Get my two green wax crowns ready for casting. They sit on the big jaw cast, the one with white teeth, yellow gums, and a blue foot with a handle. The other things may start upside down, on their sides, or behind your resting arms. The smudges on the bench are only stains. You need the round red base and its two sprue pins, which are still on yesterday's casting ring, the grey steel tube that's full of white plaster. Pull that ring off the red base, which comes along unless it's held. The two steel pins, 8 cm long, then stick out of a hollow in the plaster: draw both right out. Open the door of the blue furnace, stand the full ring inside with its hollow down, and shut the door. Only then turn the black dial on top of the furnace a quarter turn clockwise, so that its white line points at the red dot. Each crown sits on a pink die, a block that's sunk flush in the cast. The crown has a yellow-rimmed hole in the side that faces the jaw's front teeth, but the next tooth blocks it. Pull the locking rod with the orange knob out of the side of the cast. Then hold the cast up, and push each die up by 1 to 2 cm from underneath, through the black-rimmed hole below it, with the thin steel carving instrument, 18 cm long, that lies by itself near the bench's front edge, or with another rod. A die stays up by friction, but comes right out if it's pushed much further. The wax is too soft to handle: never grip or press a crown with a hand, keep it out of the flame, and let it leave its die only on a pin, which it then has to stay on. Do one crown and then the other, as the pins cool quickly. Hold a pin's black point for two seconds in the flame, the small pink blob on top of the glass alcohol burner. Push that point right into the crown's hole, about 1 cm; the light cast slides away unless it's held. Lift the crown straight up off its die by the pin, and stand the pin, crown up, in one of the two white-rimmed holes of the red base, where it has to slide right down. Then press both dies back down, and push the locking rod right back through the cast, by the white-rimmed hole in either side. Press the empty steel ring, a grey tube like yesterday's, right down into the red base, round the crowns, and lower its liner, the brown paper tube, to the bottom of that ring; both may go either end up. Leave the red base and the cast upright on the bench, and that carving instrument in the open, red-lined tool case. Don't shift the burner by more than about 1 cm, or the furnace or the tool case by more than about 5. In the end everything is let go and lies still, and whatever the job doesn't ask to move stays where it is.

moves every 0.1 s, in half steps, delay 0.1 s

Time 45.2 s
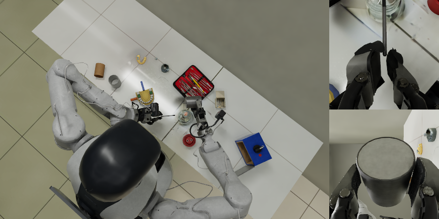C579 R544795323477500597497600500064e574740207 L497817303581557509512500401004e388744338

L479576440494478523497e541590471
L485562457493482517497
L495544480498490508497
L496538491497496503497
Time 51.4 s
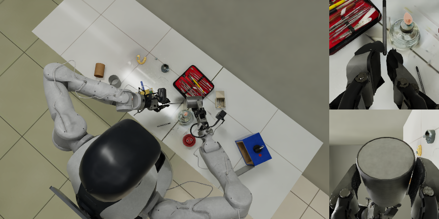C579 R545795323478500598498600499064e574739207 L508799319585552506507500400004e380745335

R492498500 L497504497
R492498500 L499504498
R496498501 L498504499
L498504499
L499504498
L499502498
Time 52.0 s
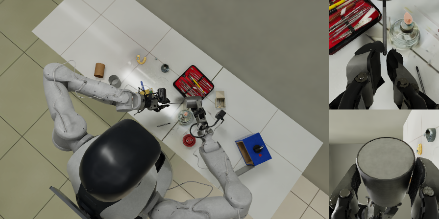C579 R544795323477500597497600499064e574739206 L508799319585552506507500400004e381746335

L499502498
L499504498
L499502498
R519508482501504488490 L488518476501500502497
R537518462502508476490 L479534455505500505497
R562534438498520462490e505508433 L466558425510500509497
R572540424496526453490e502514416 L462568411518500509497
R576536417496532453490 L463580399515498514497
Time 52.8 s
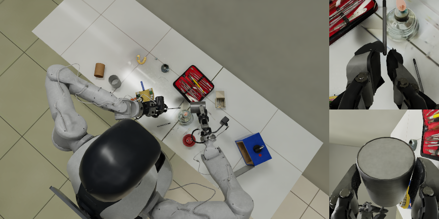C579 R553800314487504599521598499064e574740199 L504806311583554512509509401004e383750334

R570534415494534453490 L466584402512494516497
R561534409490534454490 L471584405490486516497e534588459
R560532406485536455490 L472588410469480517497e508592438
R558526406482536458490e484508429 L478572436470476513497
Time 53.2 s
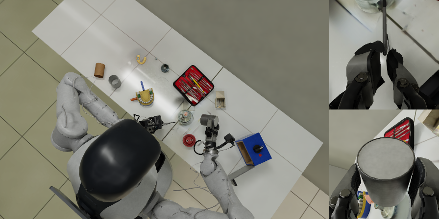C579 R568807296514510598553584484064e573740185 L498822293576562519516512402004e391764330

R557524403482538458490e482512435 L482558452476478512497
R560520400482540460490 L490542475488488507497
R555520403479538463490 L496534491e472530457
R557520403474540464490 L498520499e466524458
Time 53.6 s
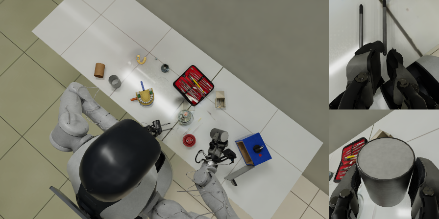C579 R581811277545514588567560456063e570741174 L495832285570569519526500404004e391774321

R559520404472540466490 L493512496
R557516412469540467490 L497504497
R555516417467540468490e490520489
R545510441469536475490e492526498 Le478512473
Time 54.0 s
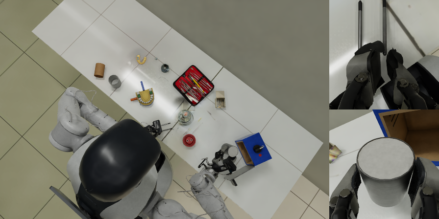C579 R594815257573516567561529426063e569743171 L495834285569569519527500404004e387777316

R540508451471538478490 Le473514468
R523502477476528483490 L495506497
R511498499482516489490 L497502497
R506496502493508494490
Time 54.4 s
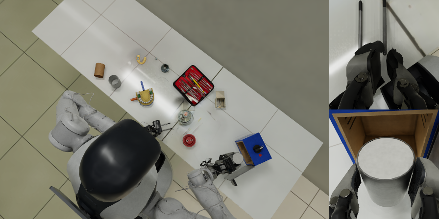C579 R602817249588516544544505410063e569748173 L495834285569569519527500404004e385778313

R501496502e496508493 Le489504487
Re494506490 Le489504487
R501498496 L497502495
R501498498 L499502496
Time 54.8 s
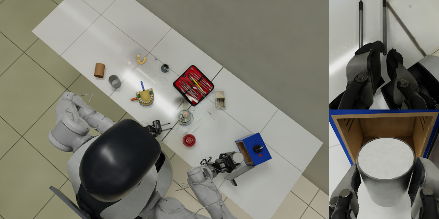C579 R602817249589516542542504409063e568749174 L495834285569569520527500404004e384779312

R502496499
R502496499
R502496499
R502496499
R502496499
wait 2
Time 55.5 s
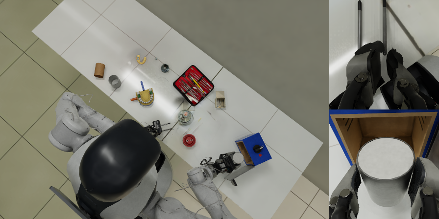C579 R602817249590516542542503409063e569749174 L495834285569569519527500404004e383779311

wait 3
R520498511 L500500500500500500514
R540498521498498499490 L500500500500500500512
R554492529 L489482501500506500509
R560494530 L479464503500512500500e462478502
R560496530 L479456525513528499500e454454525
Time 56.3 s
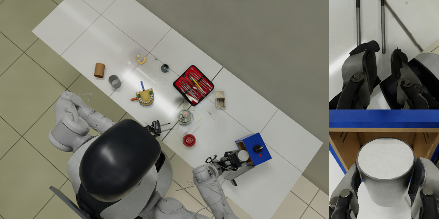C579 R610817253589516542542502409063e569748175 L493833285570570517524500403014e381776313

R560496530e502504509 L479460542521542499500
R551496528e500506508 L480460567530546498510
R540500519 L480456582537546493510
R522508512 L475458593538546489513
